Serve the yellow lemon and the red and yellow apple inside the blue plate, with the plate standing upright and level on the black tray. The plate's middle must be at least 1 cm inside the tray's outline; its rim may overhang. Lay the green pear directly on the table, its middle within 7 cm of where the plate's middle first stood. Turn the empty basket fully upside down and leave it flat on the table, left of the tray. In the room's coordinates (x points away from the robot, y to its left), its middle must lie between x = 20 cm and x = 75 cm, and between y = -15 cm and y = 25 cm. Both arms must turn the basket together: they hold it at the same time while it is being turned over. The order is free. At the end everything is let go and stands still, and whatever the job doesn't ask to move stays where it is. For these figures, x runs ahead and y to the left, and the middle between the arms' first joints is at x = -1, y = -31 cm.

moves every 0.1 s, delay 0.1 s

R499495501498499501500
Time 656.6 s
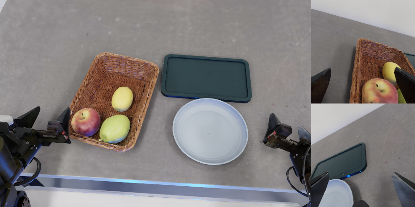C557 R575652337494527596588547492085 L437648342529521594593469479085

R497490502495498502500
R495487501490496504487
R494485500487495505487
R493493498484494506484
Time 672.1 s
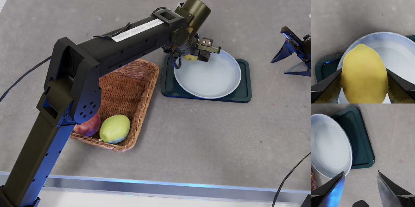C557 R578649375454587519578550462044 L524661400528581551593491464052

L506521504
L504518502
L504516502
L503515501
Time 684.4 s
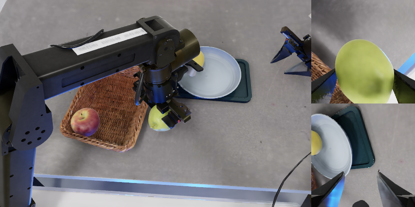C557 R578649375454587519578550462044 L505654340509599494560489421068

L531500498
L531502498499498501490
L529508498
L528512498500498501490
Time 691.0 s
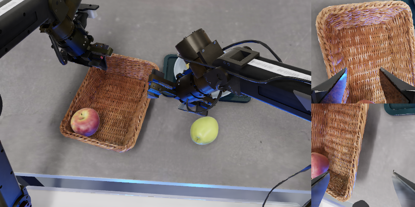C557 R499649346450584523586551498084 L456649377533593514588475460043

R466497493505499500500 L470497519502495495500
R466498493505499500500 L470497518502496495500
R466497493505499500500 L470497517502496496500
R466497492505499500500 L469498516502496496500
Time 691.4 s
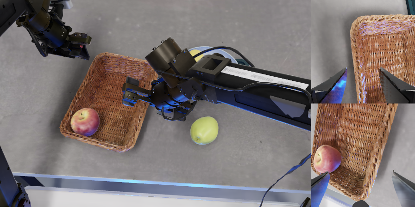C557 R486649341450583524586551504084 L444648384535592519590472467043

R467497492504499500500 L471498516501497496500
R471498494504499500500 L475498514501497496500
R478498498503500500500 L482498510501498497500
R483498499 L486499508
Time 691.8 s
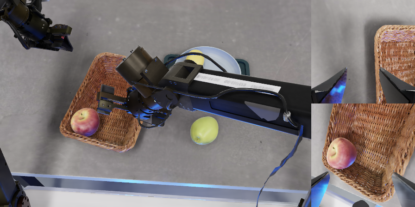C557 R475649338449583524586550508084 L434648389537590522591470472043

R485498499502501500500 L489499508501500497500
R488499499 L490500507
R490500500502501499500 L492499505500500498500
R493500502 L495499504
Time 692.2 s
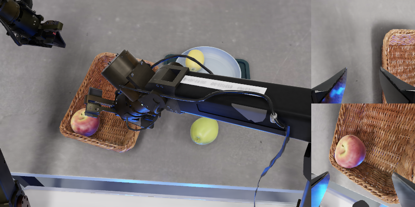C557 R470648336449582525586550509084 L429647392538590523591469472043

R493499501 L495500504500500498500
R493499501502501500500 L495500504
R492499501 L494500504
R492500501 L495500504501500498500
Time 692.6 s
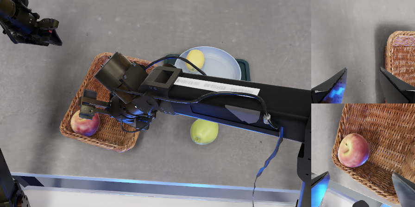C557 R468648335449582525586550510084 L427647393538590523591468473043

R494499502 L497500503
R497499503 L499500503
R499499505 L501500502
R500499505
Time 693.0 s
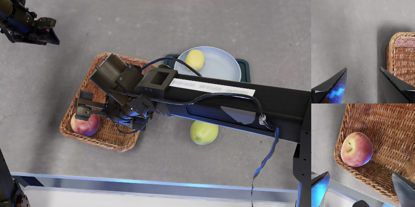C557 R466648335449582525586550510084 L426647393538589523591468474043

R500499505
R499499503
R499500502
hold
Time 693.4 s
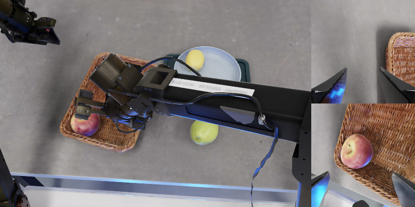C557 R466648336450582526586550509084 L426647393539589523591467473043

hold
hold
R494506502
R489513505
R483521507501500500500
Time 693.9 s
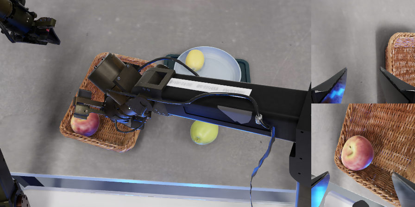C557 R464650337450582527586550509084 L426647393539589524590467473043

R480525508
R480524508
R483521507
R487516505
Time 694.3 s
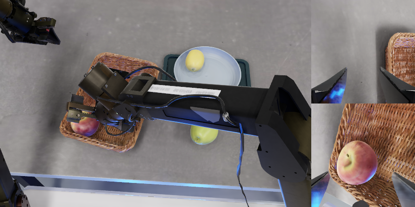C557 R458660340450582527586549509084 L426647393539589524590467473043

R489513504
R491511504
R492510503
R494509502
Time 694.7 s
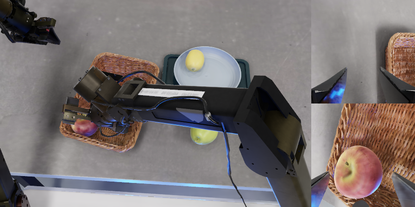C557 R455665342450582527586550510084 L426647393539589524590467473043

R496506501
R497506501
R496506502
R496507502
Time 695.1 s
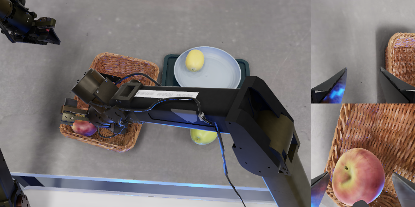C557 R453667342449582528586550510084 L426647393539589524590467473043

R496507502
R498505501500499500463
R499502500500499500463
R500502499500499499476
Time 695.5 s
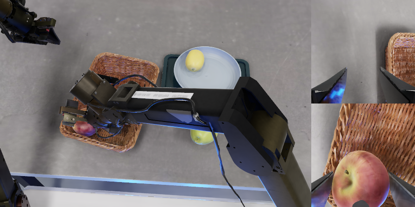C557 R452668343449581528586550510069 L426647393539589524590467473043

R501502499500499499479
R501502499500499499480
R501501499500499500480
hold
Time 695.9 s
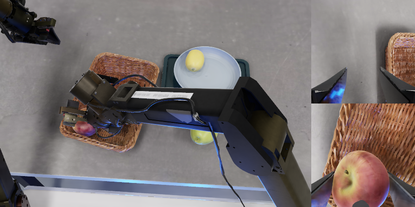C557 R452668343449582528586550510069 L426647393539589524590467473043

hold
hold
hold
hold
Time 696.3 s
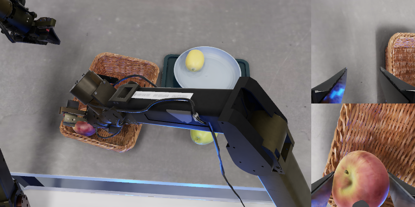C557 R452668343449581528586550511069 L426647393539589524590467473043

hold
R503492499
R505483499
R512471501
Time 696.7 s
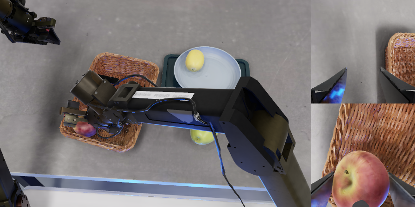C557 R453667342450582526586549511069 L426647393539589524590467473043

R516461504
R521464509
R525473511
R529484514
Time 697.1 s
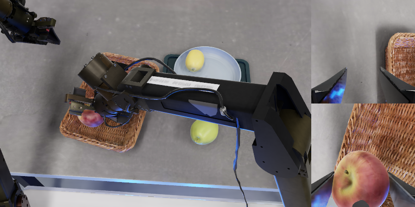C557 R461654344449582527586550510069 L426647393539589524590467473043

R531488515
R531492517
R530495517
R529496518
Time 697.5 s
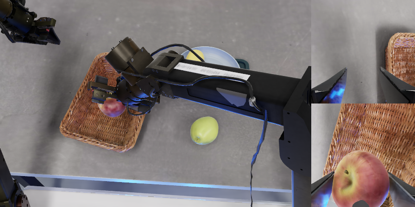C557 R474652350450583526587549509069 L426647393539589524590467473043

R528495519
R528494519
R529495519
R529496518
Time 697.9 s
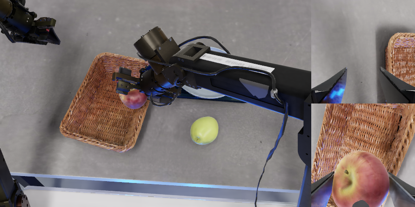C557 R486652356450583526587549509069 L426647393539589524590467473043

R528496518502499501490
R528495518
R529495518
R530496518
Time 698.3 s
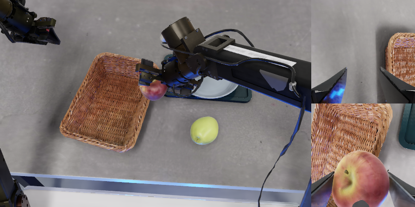C557 R498652363450582527586549509069 L426647393539589524590467473043

R529496518
R529496517
R529496517
R530496517
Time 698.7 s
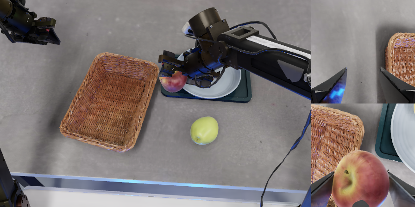C557 R511652369450582527586549509069 L426647393539589524590467473043

R530496517
R529497518502499500490
R528498519
R526505518
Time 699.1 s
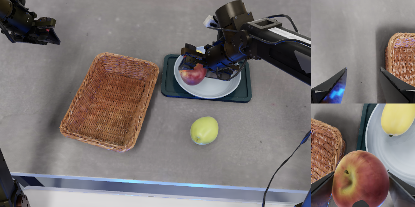C557 R523653375451583527587549509069 L426647393539589524590467473043

R526509518
R520515515
R514517512
R508514509
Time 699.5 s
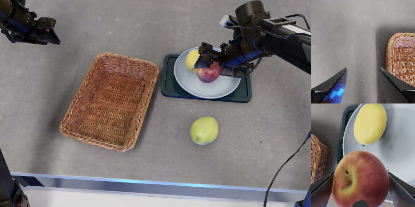C557 R533659379451583527587549509069 L426647393539589524590467473043

R503513506
R501511506
R500510504
R500508504
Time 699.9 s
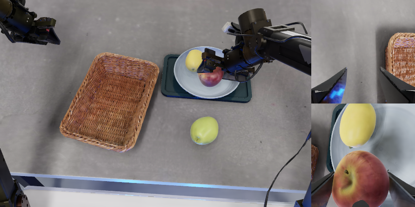C557 R535664380451583527587549510069 L426647393539589524590467473043

R499504504
R498504504
R498505503
R499506503
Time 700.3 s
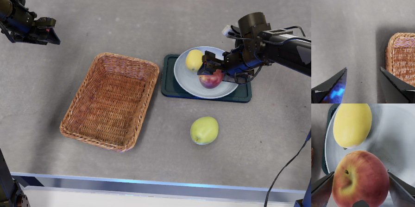C557 R535667381451583527587549510069 L426647393539589524590467473043

R499506503
R498502503
R499502502
R499502501
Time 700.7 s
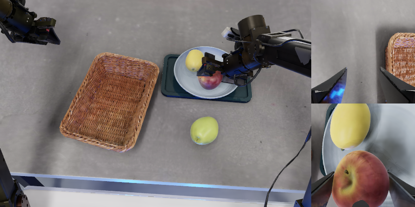C557 R535668381450582528586550511069 L426647393539589524590467473043

hold
hold
hold
R500501501499500500514 L507503500498500500500
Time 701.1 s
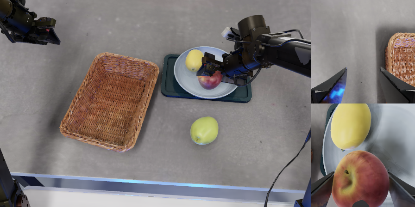C557 R535668381449581528586550511069 L426647393539589524590467473043

R500501500499500499514 L514505499496501501500
R506493497499500499511 L524509498493502502500
R510481496 L528511496490503503500
R513469494 L526511495489502503500
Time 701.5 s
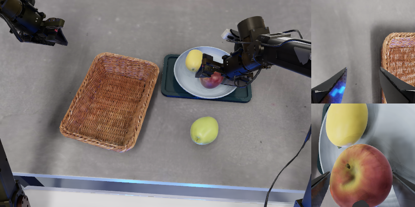C557 R537667380451583526587549509081 L434649394539590517590467472043

R512462492501501500500 L523510494489502503500
R508468493 L516508494492501503500
R496469493497504499487 L515508495493501503500
R487468492494507497487 L516507496493501503500
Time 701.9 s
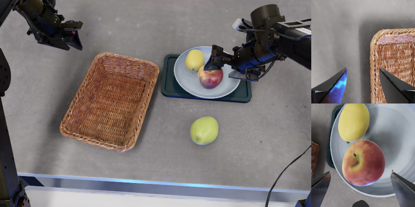C557 R540657377452584527588548507076 L441652393537593507590466472043

R475470493494509497481 L516507496493501503500
R470477495494510496487 L513507495494501502500
R468488497492511496482 L506504496496500502500
R467495498492511496488 L501502497
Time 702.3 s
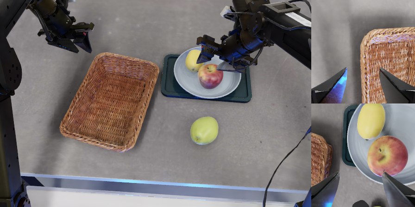C557 R528648376459588525590543496052 L447654392536593501590466472043

R467500497493510496490 L499501497
R466502498494510496495 L499502497
R468504499495508497500 L499502497
R473505499496507497500 L499501498
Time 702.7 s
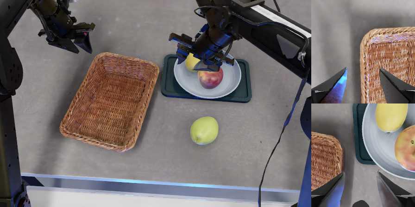C557 R514650375465591521591538484042 L447654392535594501590467473043

R480504500497506498500
R485502500498505499500
R487502501499504499500
R489502501499503499500
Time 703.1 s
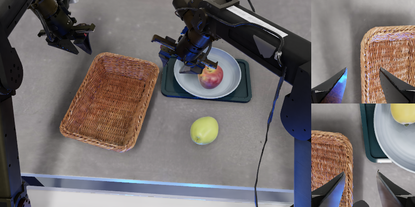C557 R507652375468593519591536478042 L446654391534594500590467473043

R490501500
R494500500
R495499501
R494500502
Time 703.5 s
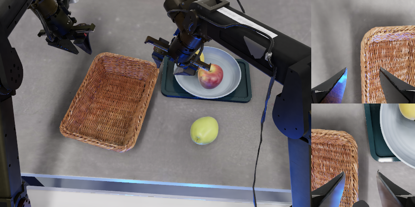C557 R504653375468593518591535477042 L446654391534594500590467473043

R493501502500502499500
R493500501
R496499501
R499498501
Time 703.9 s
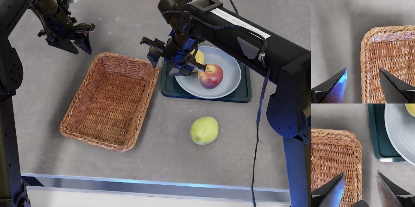C557 R501654375469593518591535476042 L446654391534594500590467473043

R501498502
R501498502
R501498501
R501498501
R501498501
R500498501
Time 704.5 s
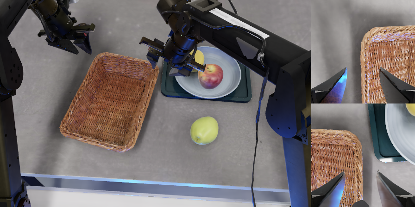C557 R502654375469593519591535476042 L446654391534594500590467473043

hold
hold
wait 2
R497508502 L504508500
R495515504 L507516501
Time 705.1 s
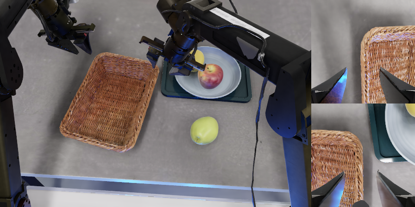C557 R501654376469593519591535476042 L447655391534594500591467474043

R492524505 L510522502
R492526504 L510522504
R492522504 L508519504
R493517504 L507516504
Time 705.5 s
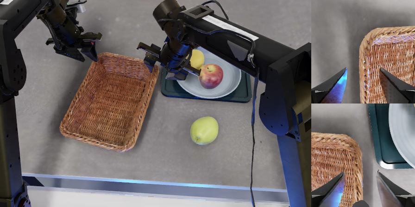C557 R499662377470593519591534476042 L450663391534594499590467473043

R494515503 L505513503
R495514502 L504512502
R497512502 L503510502
R498509501 L503507502
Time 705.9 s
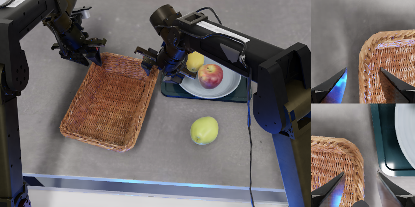C557 R497666379469593519591535476042 L452668391534594500591467473043

R498508501 L503506502
R497509501 L503507502
R497510501 L503508501
R497509501 L502507501
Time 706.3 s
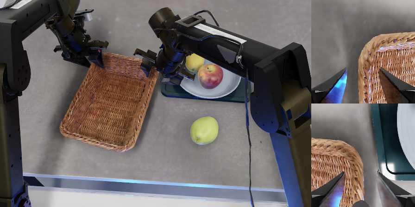C557 R497669379470593519591535476042 L453670391534594500591467473043

R498505500500500500460 L501504501501500500460
R499503500500500500460 L500502502501500500460
R499503499500500500472 L500501501501500500471
R501503499500500500481 L500501502501500500487
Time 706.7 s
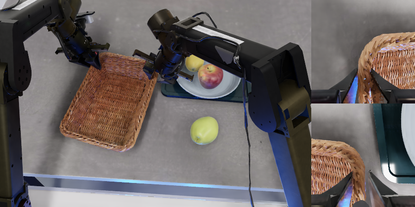C557 R496669380469593519590535476020 L453671391535594500590466474013

R501503499500500500481 L500501502501500500487
R501503499500500499481 L499501502501500500487
R501502499
R501502499
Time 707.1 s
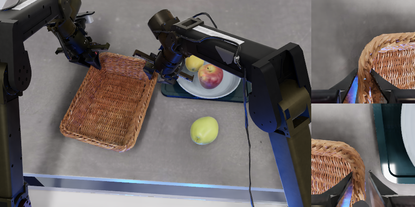C557 R496670380469593520590536476020 L453671391535594500590466474013

R501502499
R501502499
R501502499
R501502499
R501502499
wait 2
R501492500502500499490 L500491501503500500490
R501482500504500498490 L500481502506500499490
R501467502511500497490 L500466503512500498490
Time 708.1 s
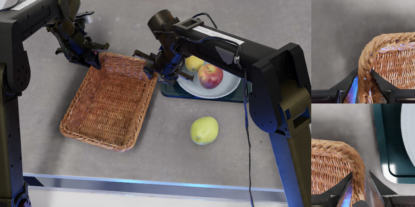C557 R496668379470593521590535476020 L453670391536593502590465473013

R500455503516500496490 L500454504516500497490
R499450505519500496490 L498448506519500496490
R498452507520500495490 L497450507520499496490
R497455510521500495490 L496454510520499495490
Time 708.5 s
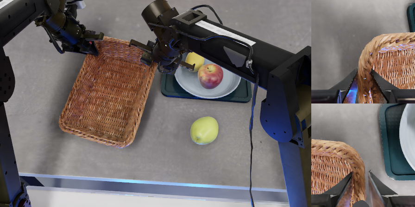C557 R496652381476588542593534483020 L453654394542588523588467465013

R497456513521500495490 L495454513521500495490
R496459517521500494490 L494456517521500495490
R495460520521499494490 L494458518521499495490
R495462522522500494490 L493460521522499495490
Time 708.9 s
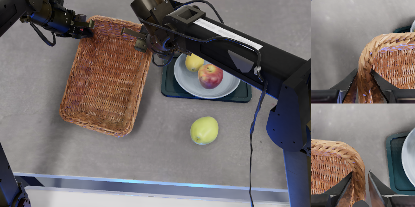C557 R494639387482576563595530490020 L451640400548576544585471457013

R495464524522500494490 L493461523522500495490
R494465526523500494490 L492463525523500494490
R493467528523500494490 L490465526523499494490
R492470529522500493490 L490467527522499494490
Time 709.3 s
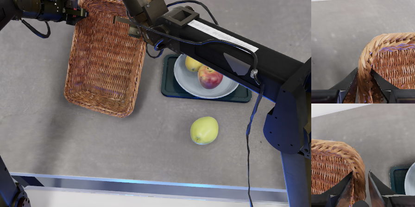C557 R491629395488558581597524497020 L449630409554558561583477449013

R492471530522500493490 L490467528522500494490
R493474530523501493490 L491471529523500494490
R494478530523501493490 L491475528523500494490
R494477529523501493490 L491474527523500494490
